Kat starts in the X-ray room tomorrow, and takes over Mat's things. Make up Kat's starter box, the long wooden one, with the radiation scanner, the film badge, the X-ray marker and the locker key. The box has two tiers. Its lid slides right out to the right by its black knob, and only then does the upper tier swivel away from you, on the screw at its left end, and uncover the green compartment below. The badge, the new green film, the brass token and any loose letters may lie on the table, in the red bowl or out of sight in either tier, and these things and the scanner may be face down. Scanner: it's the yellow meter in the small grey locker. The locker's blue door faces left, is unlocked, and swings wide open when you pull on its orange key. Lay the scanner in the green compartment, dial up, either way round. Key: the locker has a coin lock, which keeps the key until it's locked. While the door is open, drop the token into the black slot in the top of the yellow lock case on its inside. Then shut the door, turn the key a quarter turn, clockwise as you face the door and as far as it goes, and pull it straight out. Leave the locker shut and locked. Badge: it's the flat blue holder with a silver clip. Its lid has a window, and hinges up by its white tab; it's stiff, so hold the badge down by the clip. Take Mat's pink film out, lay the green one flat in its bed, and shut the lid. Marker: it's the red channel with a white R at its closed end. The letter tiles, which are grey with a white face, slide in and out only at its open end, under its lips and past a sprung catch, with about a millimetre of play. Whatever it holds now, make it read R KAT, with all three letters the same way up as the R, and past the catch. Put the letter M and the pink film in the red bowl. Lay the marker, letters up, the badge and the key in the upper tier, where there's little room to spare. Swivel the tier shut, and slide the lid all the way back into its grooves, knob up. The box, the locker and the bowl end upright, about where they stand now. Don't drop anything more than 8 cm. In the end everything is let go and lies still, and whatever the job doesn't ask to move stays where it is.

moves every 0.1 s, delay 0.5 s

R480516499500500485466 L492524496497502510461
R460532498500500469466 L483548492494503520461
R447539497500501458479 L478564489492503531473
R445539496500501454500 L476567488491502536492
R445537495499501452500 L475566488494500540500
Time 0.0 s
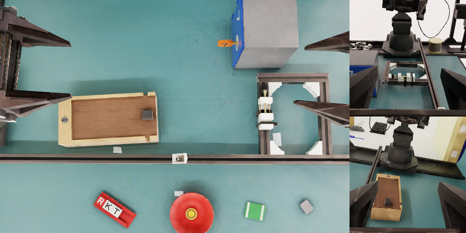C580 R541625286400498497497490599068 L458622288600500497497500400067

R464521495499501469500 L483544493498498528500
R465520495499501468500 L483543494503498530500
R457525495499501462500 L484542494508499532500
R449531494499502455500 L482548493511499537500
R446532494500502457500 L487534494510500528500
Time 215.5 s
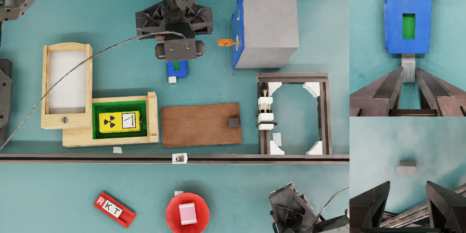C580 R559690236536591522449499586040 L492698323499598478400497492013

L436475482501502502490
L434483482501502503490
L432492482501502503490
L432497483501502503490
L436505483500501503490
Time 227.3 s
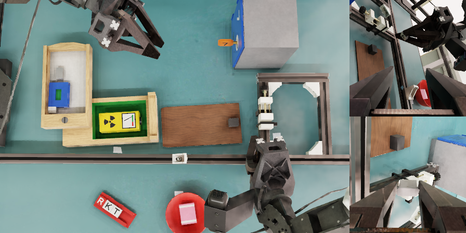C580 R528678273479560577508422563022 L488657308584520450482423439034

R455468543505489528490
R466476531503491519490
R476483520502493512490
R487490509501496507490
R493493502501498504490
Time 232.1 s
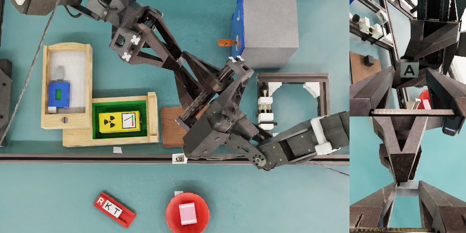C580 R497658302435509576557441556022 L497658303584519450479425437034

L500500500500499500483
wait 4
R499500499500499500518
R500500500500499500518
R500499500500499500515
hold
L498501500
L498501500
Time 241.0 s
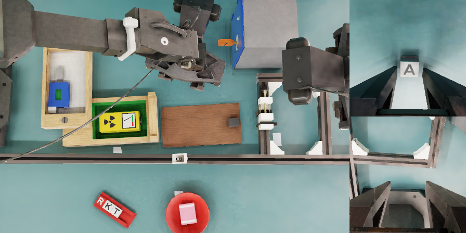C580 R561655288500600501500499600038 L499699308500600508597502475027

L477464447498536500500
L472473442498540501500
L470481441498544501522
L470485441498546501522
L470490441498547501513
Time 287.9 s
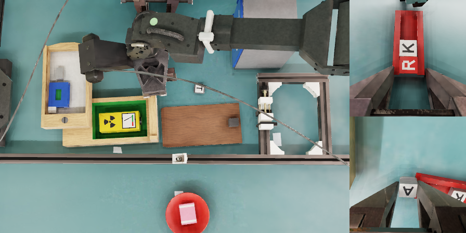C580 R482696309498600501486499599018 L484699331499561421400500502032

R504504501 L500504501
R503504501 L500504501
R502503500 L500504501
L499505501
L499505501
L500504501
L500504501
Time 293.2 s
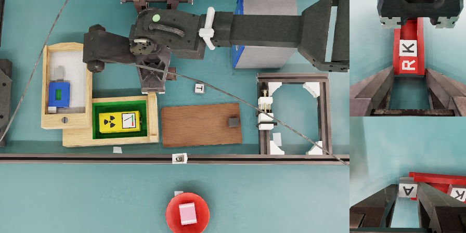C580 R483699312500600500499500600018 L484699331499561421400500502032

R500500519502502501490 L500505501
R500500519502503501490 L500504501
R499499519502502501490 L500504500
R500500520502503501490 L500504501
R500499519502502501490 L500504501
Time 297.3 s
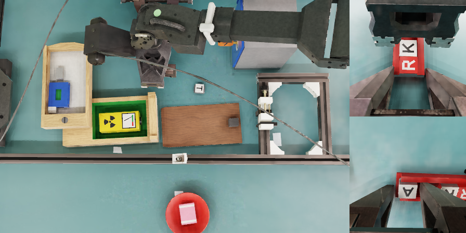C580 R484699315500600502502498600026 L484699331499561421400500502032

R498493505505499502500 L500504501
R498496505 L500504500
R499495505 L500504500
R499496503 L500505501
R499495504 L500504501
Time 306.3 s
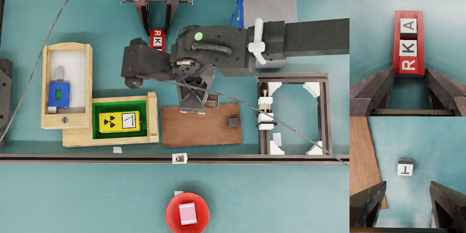C580 R506689300511599500509499600042 L484699331499561421400500502032

R502516499 L500504501
R502513499 L499505501
R501512499 L500504501
R502514499 L500504501
R502513499 L499505501
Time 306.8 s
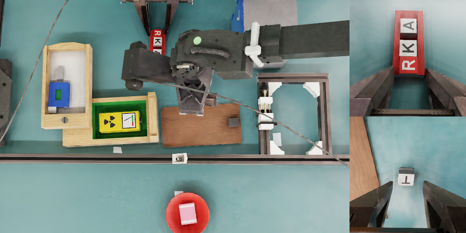C580 R506694300510600500509499600033 L484699331499561421400500502032

R502510499 L500504501
R501508499 L500504500
R502507498 L500504501
R501506499 L500504501
R500504499 L500504500
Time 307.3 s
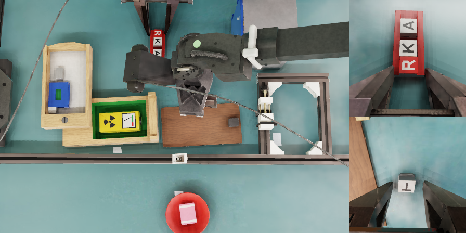C580 R506697300510600500509499600033 L484699331499561421400500502032

R501503500 L499504501
L500504500
L499505501
L500504501
R500499500500499500468 L500505500
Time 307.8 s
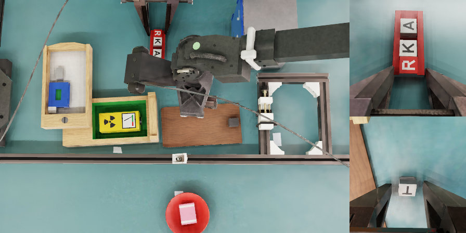C580 R506699300511599500509499600033 L484699331499561421400500502032

R500500500500499500468 L499504500
R500500500500500500482 L500504500
R500500500500500500483 L500504501
R500500500500500500483 L500504500
R499500500500500500483 L500504501
L500504501
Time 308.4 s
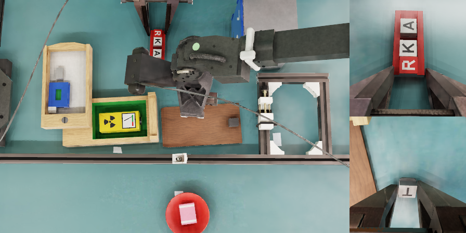C580 R506699300511599500508499600018 L484699331499561421400500502032

L500504500
L499504501
L500504501
L500504501
L500504500
L499505501
L500504501
L500504500
L499505501
L500504500
R501496500 L500505500
R501492500 L500504501
R494485502500499500490 L500504501
R487480505500497501490 L500504500
R474480511500494502490 L500505500
R465484517500491502490 L500504501
R464486519500490502490 L500504500
R474488517501494502490 L500504500
R478490516501496502490 L500504501
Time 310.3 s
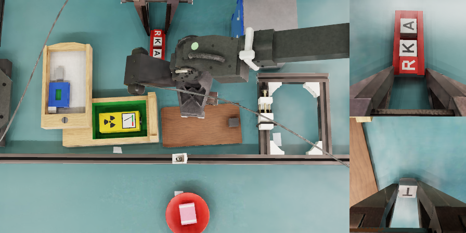C580 R506696300512599500506499600018 L484699331499561421400500502032

R479492515501496502490 L499504501
R479492514500496501490 L499504501
R482491514500497502490 L500504501
R485491513 L500504501
R487491512501499502490 L500504501
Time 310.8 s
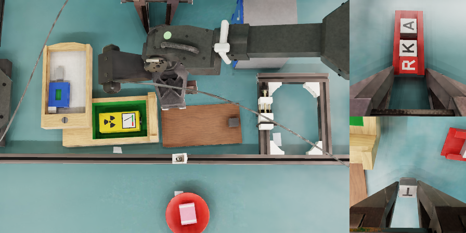C580 R494693303512599501494500600018 L484699331499561421400500502032

R491492510 L500504500
R492492509 L499504501
R491491509500500502490 L500504501
R490491510500499502490 L500504501
R490491511 L500504501
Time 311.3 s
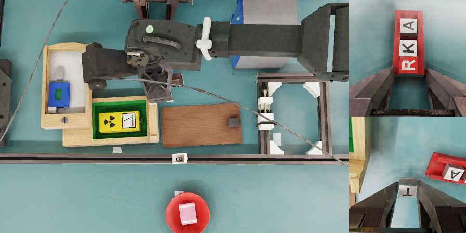C580 R487693306512599502487500599018 L484699331499561421400500502032

R493491510 L500504500
R496491508501501503490 L500504501
R497491507 L499505501
R497491506 L500505501
R498491506 L500504500
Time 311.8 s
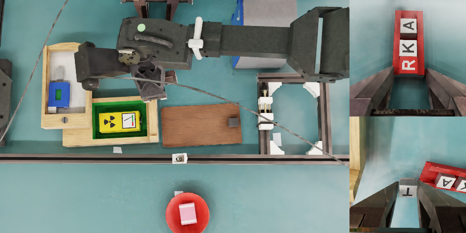C580 R484693307513599502484500599018 L484699331499561421400500502032

R498491506 L500504501
R499492506 L500504501
R499491505 L500504501
R499492502 L500504500
R499493500 L500504501
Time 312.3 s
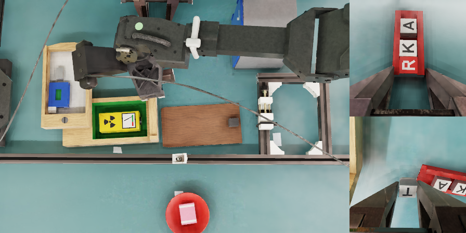C580 R483694308512599502484500599018 L484699331499561421400500502032

R499495499 L500504501
R500497499 L500504501
L500504500
L499505501
L500504501
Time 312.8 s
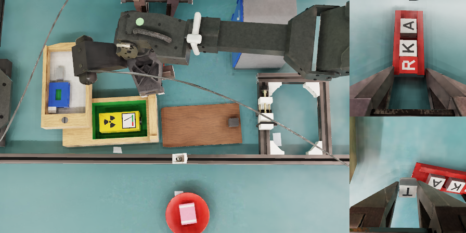C580 R483692309511599503485499599018 L484699331499561421400500502032

L500504501
L500504500
R499506498 L500504501
R498510497 L500504500
R498513496500501501490 L500504501
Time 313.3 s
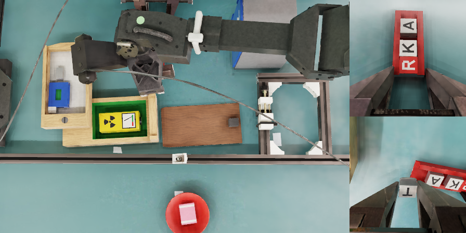C580 R483691309511599503485499599018 L484699331499561421400500502032

R499514496 L500504501
R500512497 L499505501
R500512497 L500504500
R500513496 L500504501
R501515497 L500504500
R501514499 L500504501
R502514500 L500504500
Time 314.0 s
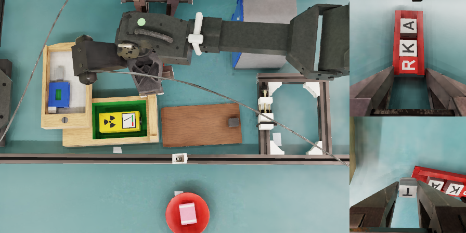C580 R482693310508600503485498599018 L484699331499561421400500502032

R502513500 L500504501
R502513500 L500504500
R502514499 L500504501
R503513500 L500504501
R503513500 L500504501
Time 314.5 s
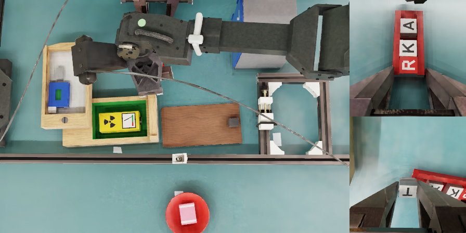C580 R482694310507600503485498599018 L484699331499561421400500502032

R502513499 L500504500
R502511498 L500504501
R501506499 L500504500
R500502499 L499504501
L499505501
L500504501
L500504501
R500500502 L500504500
R500502504 L499505501
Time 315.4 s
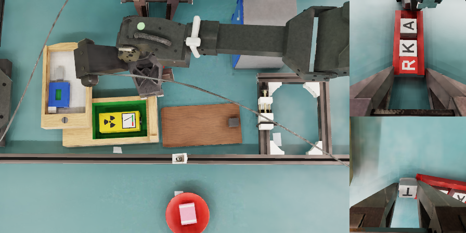C580 R482697309509600503486499599018 L484699331499561421400500502032

R500504504 L500504501
R500504506 L500504501
R501502506 L500504501
R501501505 L500504501
R501501504 L500504501
R501501503 L500504500
R501501503 L500504500
R501501503 L500504501
R501501503 L500504501
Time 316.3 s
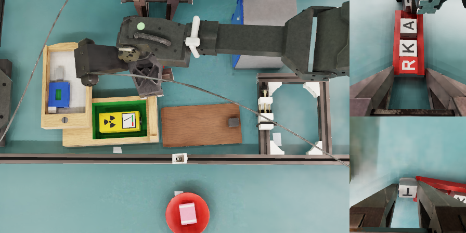C580 R482698310509600503486499599018 L484699331499561421400500502032

R501501503 L499504501
R501500503 L500504500
R502501503 L500504500
R501501502 L500505501
R501500502 L500504501
R501500502 L500504500
R501500502 L500504501
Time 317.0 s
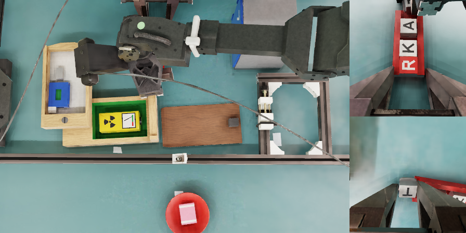C580 R482698310509600502485499599018 L484699331499561421400500502032

R500500502 L500504501
R500500502 L500504501
R501500502 L500504501
L500504501
L500504500
R500500502 L500504501
R500500502 L500504501
L500504501
L500504501
R500500506 L499504501
R500499510 L500504501
R500499511 L500504501
R500499511500501501490 L499504501
R501499510 L500504501
R501499509 L499504501
R503499507501501499490 L500504500
R505500505500501498490 L500504500
R506500504500501497490 L500504501
R506500503500502497490 L500504500
R504501499500502498490 L499504501
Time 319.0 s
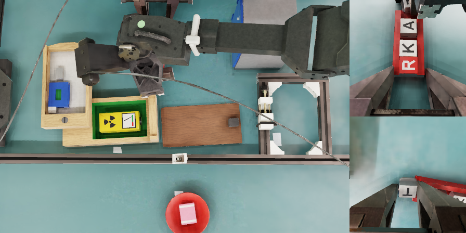C580 R482698310509600502485500599018 L484699331499561421400500502032

R503500497500502499490 L499504500
R501499500500506500490 L498504500
R501500502500508500490 L498504500
R499499504500510501490 L498504500
R498499506501511502490 L498505500
R498499508501508502490 L498505500
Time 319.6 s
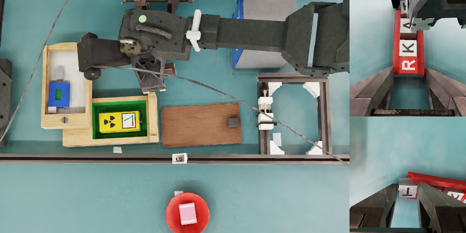C580 R484698312511599501487500599018 L484699331500561421400501501032

R497499509501504502490 L498504501
R497498505 L498504500
R496498500 L498505501
R495498494 L498504500
R494497492 L498504500
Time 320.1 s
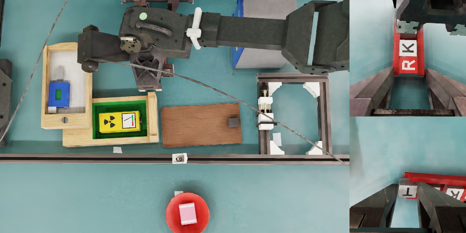C580 R484699313510599500500500600018 L484699331500561421400501501032

R494497492 L498504500
R495498492 L498504500
R495498493 L498505500
R494498492 L498505500
R495497492 L498504500
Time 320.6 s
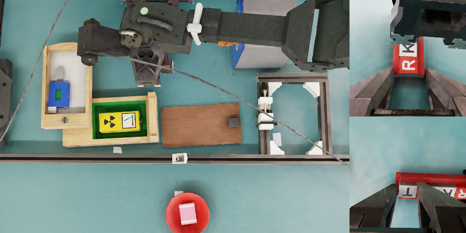C580 R484698315510600500502499600018 L484699331500561421400501501032

R495498492 L498505500
R496499493 L498504500
R495498493 L499504500
R497499493 L498505500
R497498494 L499505500
R497498495 L499504500
R498498495 L499505500
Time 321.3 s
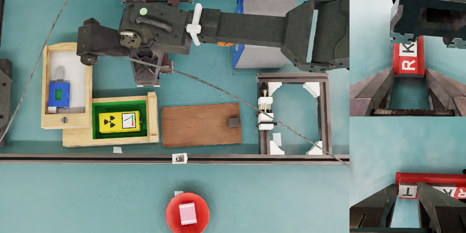C580 R483698315510599501502499600018 L484699331499561421400500501032

R498499495 L500504500
R498499496 L500504500
R499499496 L500505500
R499499496 L500505501
R498499496 L500504501
R499499496 L500505501
R499499498 L500505500
L500505501
L500504501
R499500497 L500505501
R500500497 L500504501
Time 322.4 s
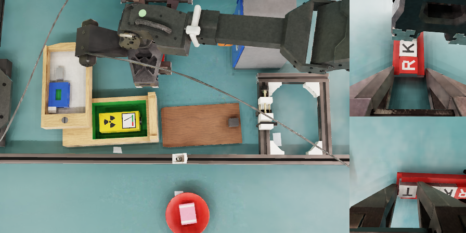C580 R483698314510600501502498600018 L484699331498561421400500502032

R500501496500500501514 L500505500
R500500496500500501507 L500505501
R501500497499499500505 L500505501
R503499501 L500505501
R503500501 L501505501
R503500501 L501504501
R503495502501500499500 L500505501
R504490503502500499500 L501505501
R504490504508501499500 L500505501
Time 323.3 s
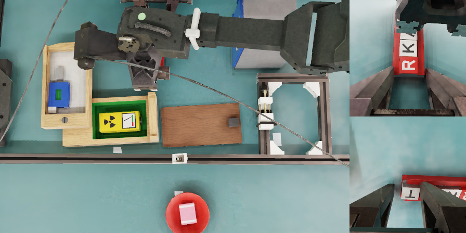C580 R482698313508600501502499600026 L484699331498561421400500503032

R504490507515501500500 L501505501
R504494510516501500524 L500505502
R503496512514501500524 L500505501
R503500514509502500514 L501504502
R502502518505503500500 L501505501
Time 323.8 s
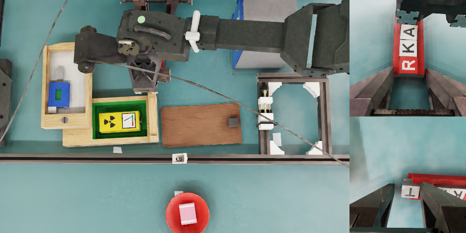C580 R482697311509600503501497600026 L484699331498561421400500503032

R502501515502502500500 L501505501
R502500514 L500505501
R502500513 L500504501
R503500513502503499500 L501504501
R503500512501503500500 L501505501
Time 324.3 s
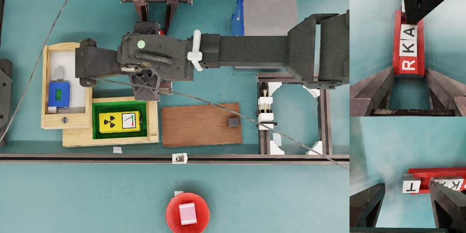C580 R483697311509598519499481598049 L484699331498561421400500503032

R503501511 L501505501
R502501509 L500505501
R502500506 L501505501
R501500502 L500505501
L501505501
L501505501
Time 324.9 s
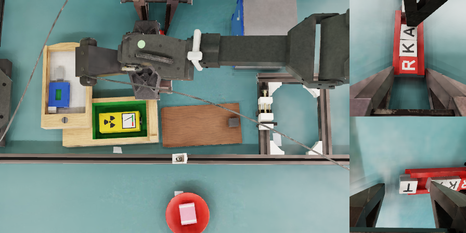C580 R483697313509598519500481598049 L484699331498561421400500503032

L501504502
L501504501
R499498500 L500505501
R499498499 L500505501
L501505501
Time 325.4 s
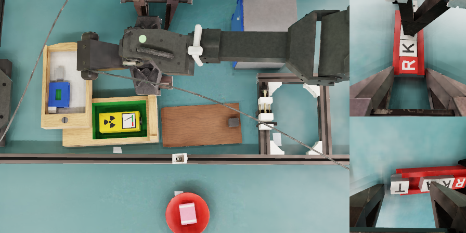C580 R484698314510598519502480598049 L484699331498561421400500503032

R499499505 L501505501
R499499509 L501505501
R499498512 L500505500
R499498511 L500505501
R498499510 L501505501
R498500510501499501500 L501505501
R499501512 L501505501
R499501513 L500504501
R500500513 L501505501
R499500511 L501505501
R499501507 L500505502
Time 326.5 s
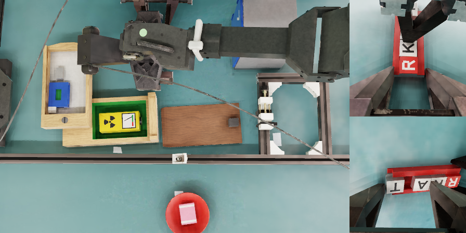C580 R484697317509598519502480598049 L484699331498561421400500503032

R498501504 L500505501
R499501505 L500505501
R498501504 L500505501
R499501504 L501505502
R500502504 L501505501
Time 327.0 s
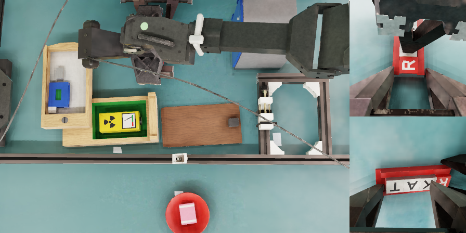C580 R484697320509598520502480598049 L484699331498561421400500503032

R502504504 L501504501
R501503503 L501504501
R501503503 L500505501
R501503503 L500505501
R501502502 L501505501
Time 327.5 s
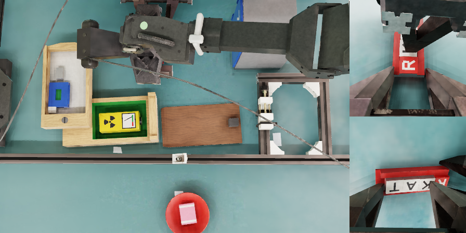C580 R483696320508598520501480598049 L484699331498561421400500503032

R501502503 L500505501
R501501502 L501504502
R501502502 L501504501
R501501502 L500505501
R501501502 L501505501
R501501502 L501505501
R501501502 L500505501
R501501502 L500505502
R501500502 L501505501
R501500503 L501505501
R500500501 L500505501
R501499496 L501504501
R500498491 L501504501
R500497491 L501504501
R500493491 L501504501
R500490491 L501504501
R500488491 L501504501
R498485491 L500504501
R497482491 L500504501
R496482490 L500504501
R496484490500499503500 L500503501500500501516
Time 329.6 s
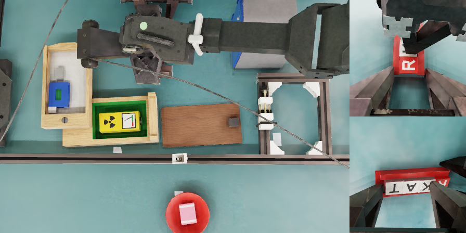C580 R483697320509598520502480598050 L484699331498561421400500502032

R495484490500499504500 L500502500501500501516
R496485490500499503500 L500501501501500500514
R496486487
R496487483499498502500
R494486482499498503500
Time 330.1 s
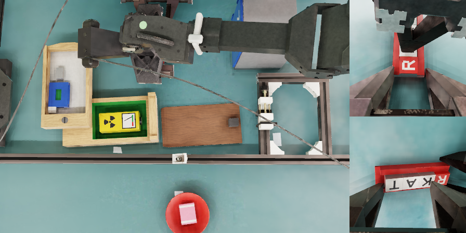C580 R484696320511597520502480598050 L484699331498561421400500502033

R496490484499498502500
R497494486
R499499491
R500500497
hold
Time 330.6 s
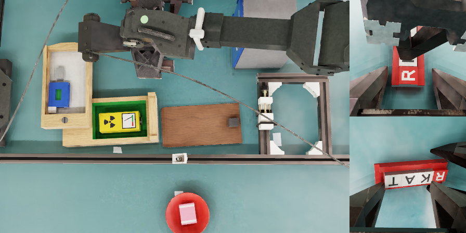C580 R484694322509597521503479598050 L484699331498561420400500502046

hold
hold
R511479501494498503481
R522457501489495507481
R532442505485494513489
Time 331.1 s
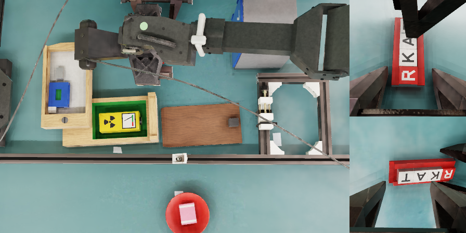C580 R483692318508598520501479598050 L484699331498561420400500502046

R539444508484495517500
R548454507485496520500
R553461506487496522500
R557471505491498524500
R559478505493501525500
R562487505497504524500 L500489507
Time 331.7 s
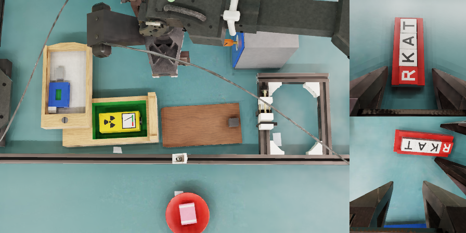C580 R493675318495600505496495600032 L484699331498561420400500502046

R564493505500506523500 L500475514
R560500505502507519500 L501471511510499504500
R556505505502508514500 L502468507520499507500
R540509504501506508500 L503473497538500506500
R527510504499505504500 L502481485550503506500
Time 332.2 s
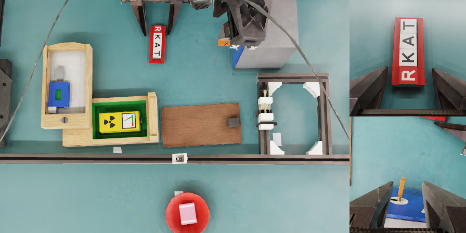C580 R519659320458591493491504600032 L483699331498561421400500503046

R512512502498502501500 L504486479553505498500
R504512503498501499500 L504488479551508491500
R500512502497501498500 L502489488537507488500
R498512502497501497500 L501490493525506489500
R499511502497500497500 L499493500513502493500
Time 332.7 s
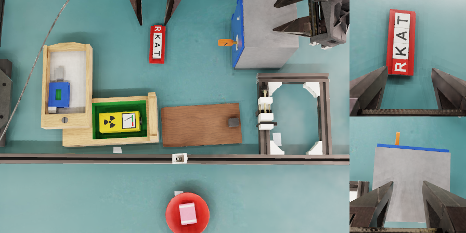C580 R541655321438578502499497600032 L482692332489585449401486498046

R498512502497500497500 L500494502506500496500
R499510502498501498500 L500495502
R499506502 L501495502
R500504500 L501495502
R500502500 L502494503
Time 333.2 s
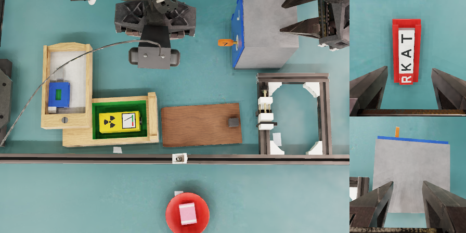C580 R543656321437578502500497600032 L483690324496600498400497505046

L501495502
L500498501
hold
hold
hold
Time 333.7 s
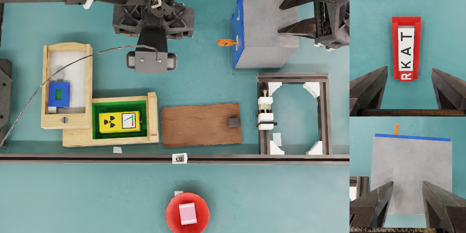C580 R542658322439579501500499600032 L483689325498600500400498504046

L501505502500501500481
L500511502500501500481
L500513503500501500488
L498515503
L497516502
L496517502
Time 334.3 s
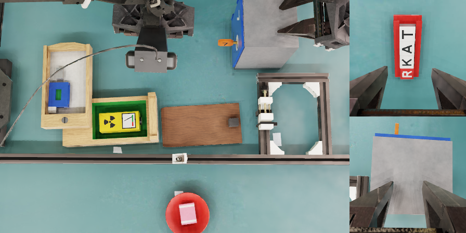C580 R542658322439579501500499600032 L484689325499600500400499504040

L497516502
L497517502
L497514501
L497511501
L496509501
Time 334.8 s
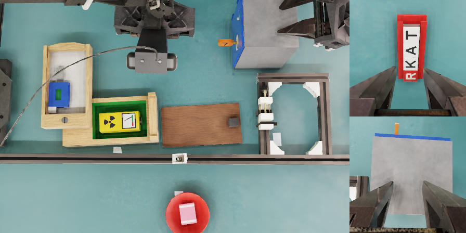C580 R542658322439579501500499600032 L484691325501600501400501504028

L496508502
L496508502
L497507502
L498505502
L499503501
